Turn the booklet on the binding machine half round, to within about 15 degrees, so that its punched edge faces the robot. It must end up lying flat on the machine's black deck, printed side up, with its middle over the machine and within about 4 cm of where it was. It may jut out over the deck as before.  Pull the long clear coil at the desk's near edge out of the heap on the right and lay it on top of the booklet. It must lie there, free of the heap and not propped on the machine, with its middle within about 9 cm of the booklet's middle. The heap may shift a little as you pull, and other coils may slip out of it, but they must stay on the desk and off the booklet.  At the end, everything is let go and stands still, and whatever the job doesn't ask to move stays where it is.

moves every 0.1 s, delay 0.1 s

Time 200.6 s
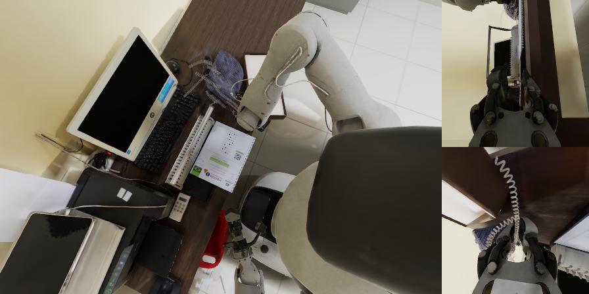C576 R525731352491589544442532425008e550600339 L513726240474501596500600499026e526666127

R506502495
R508503494
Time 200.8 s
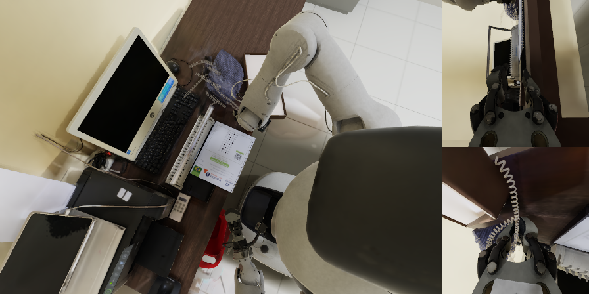C576 R525731351491589544442532425008e550600339 L513726240474501596500600499026e526666127

R508502489
R506500485
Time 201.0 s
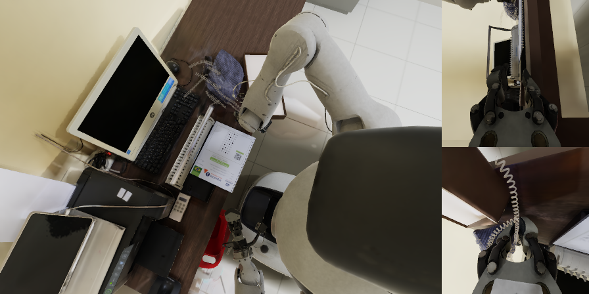C576 R527731350491589544442532425008e550600339 L513726240474501596500600499026e526666127

R505498479
R504495475
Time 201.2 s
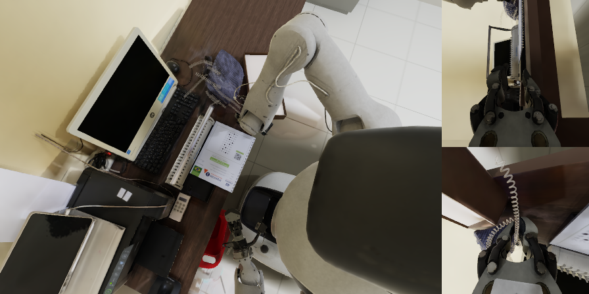C576 R528731347491589544442532425008e549601339 L513726240474501596500600499026e526666127

R502497483
R500495486e493494490
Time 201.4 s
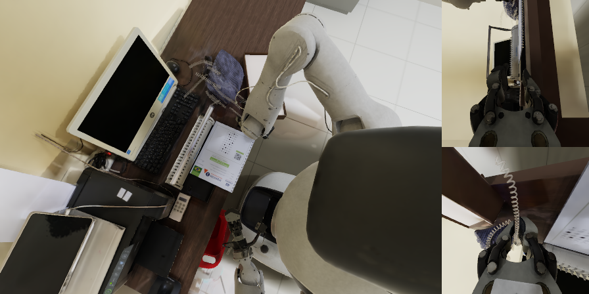C576 R528730343492589544442532425008e549600338 L513726240474501596500600499026e526666127

R500492486e493492488
R499491485
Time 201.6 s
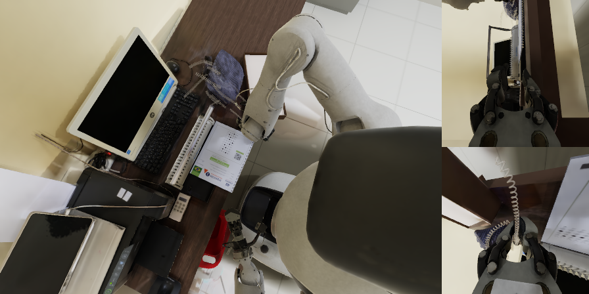C576 R529729340492590544442532425008e548600336 L513726240474501596500600499026e526666127

R498495491
R498491489
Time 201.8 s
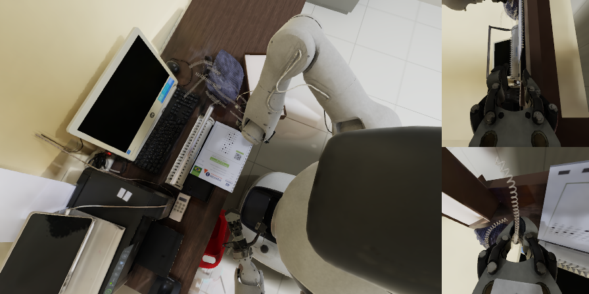C576 R529728338492590544442531425008e547598335 L513726240474501596500600499026e526666127

R497485484
R496488488e497489489
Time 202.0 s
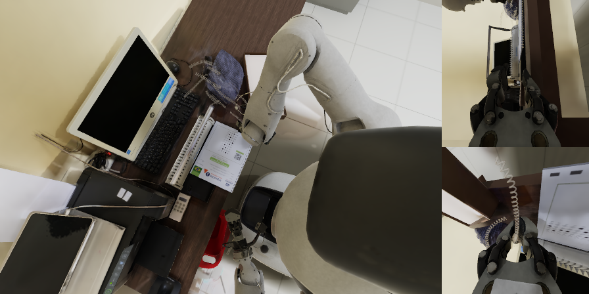C576 R529726335492589544442532425008e547597334 L513726240474501596500600499026e526666127

R497495496e497494492
hold
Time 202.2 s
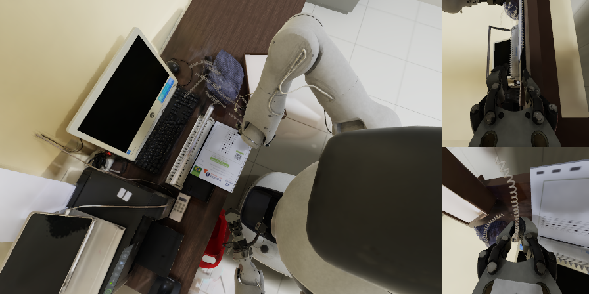C576 R528724333491590544442531425008e546595332 L513726240474501596500600499026e526666127

hold
hold
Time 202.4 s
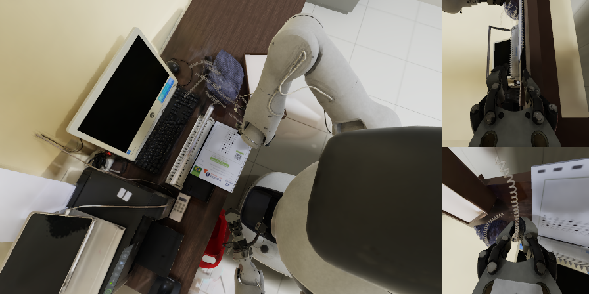C576 R528724333491589544442532425008e546595332 L513726240474501596500600499026e526666127

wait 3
R498495494498504500493
R496491489496507501493
R489487482493511503493
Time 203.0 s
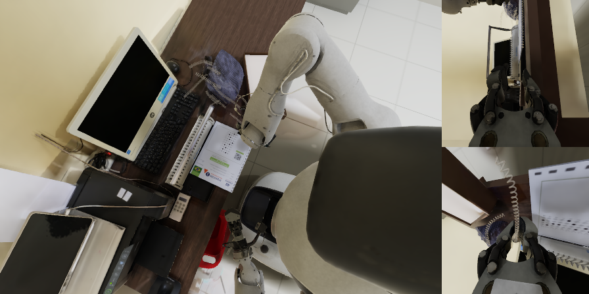C576 R528723332493590543440530426008e547594332 L513726240474501596500600499026e526666127

R486486477491515503493
R481487475491516503493e505490498
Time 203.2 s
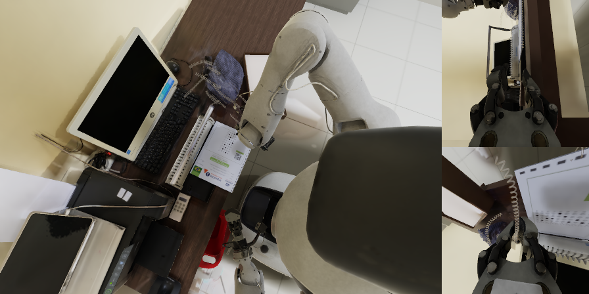C576 R526721328496592538433526431008e548592332 L513726240474501596500600499026e526666127

R478489476491515504493e502493497
R476492476491515504493
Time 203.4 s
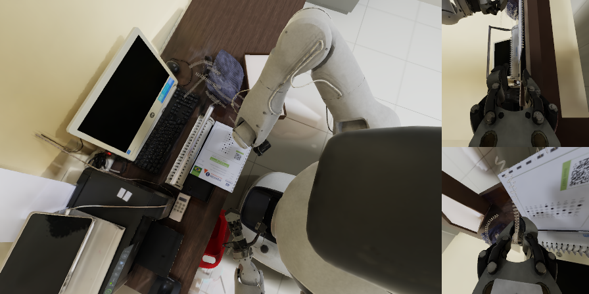C576 R523719323499595532424520438008e549591332 L513726240474501596500600499026e526666127

R476495476491516503493
R476500476491516503493
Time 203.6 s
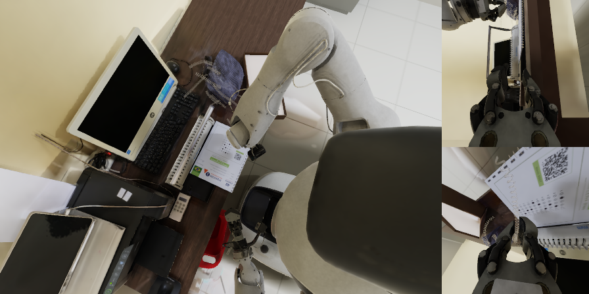C576 R519717319500596526417515446008e549590332 L513726240474501596500600499026e526666127

R477503476491515503493
R478507477491515503493
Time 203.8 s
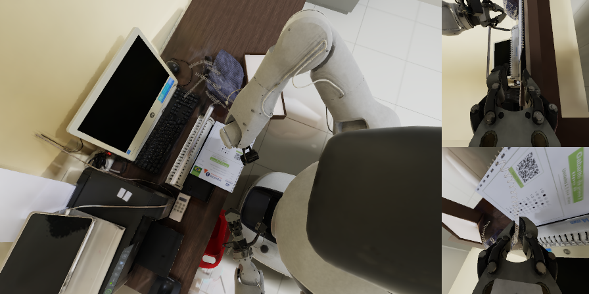C576 R515717314501598520411510455008e548591331 L513726240474501596500600499026e526666127

R478510478491515503493
R487508487494509502493
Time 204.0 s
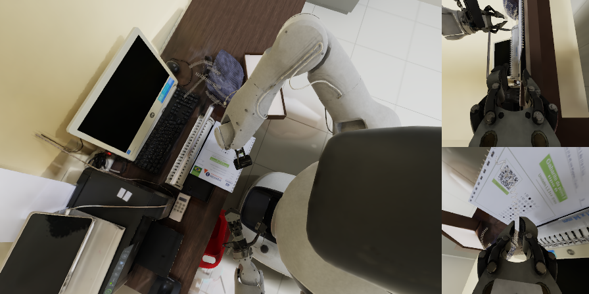C576 R511719310501599513406505465008e547593331 L513726240474501596500600499026e526666127

R490509491497505501493
R490512490497505501493
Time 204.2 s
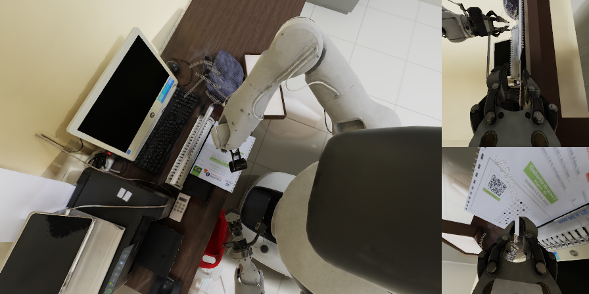C576 R508720307500600510405503470008e545596332 L513726240474501596500600499026e526666127

R490512489497505501493
R493510491497504500493
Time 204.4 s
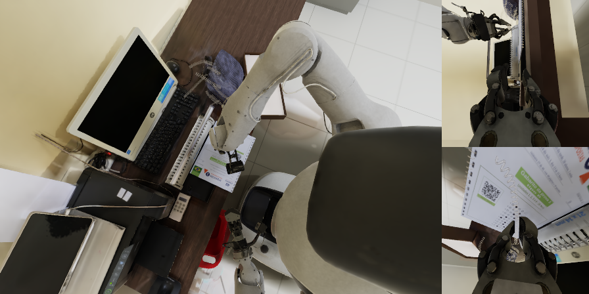C576 R506723305500600508403502474008e544598331 L513726240474501596500600499026e526666127

R493508493498503501493
R495507495
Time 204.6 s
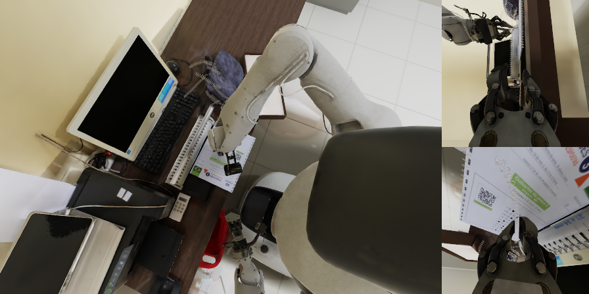C576 R505724304499600506403501476008e543600331 L513726240474501596500600499026e526666127

R497506496
R497506497
